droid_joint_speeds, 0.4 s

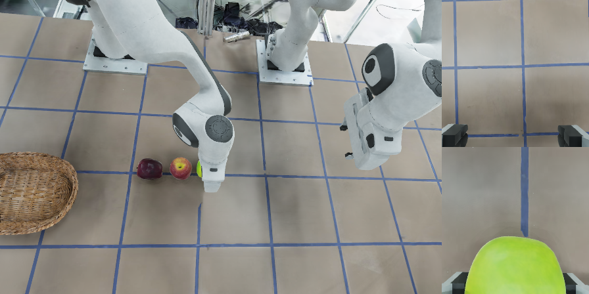R joints 23 47 15 -95 -17 140 1, 543 29 60, 0 -1 -100, 100 1 0, 67. L joints -12 3 16 -129 -1 132 -39, 523 407 267, -1 0 -100, 100 -3 -1, 77. Camera 809 -25 847, -40 11 -91, 0 99 12

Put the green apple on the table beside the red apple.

[-0.01, 0.00, 0.01, -0.01, -0.01, 0.00, 0.00, 0.21, 0.00, 0.00, 0.00, 0.00, 0.00, 0.00, 0.00, 0.00]
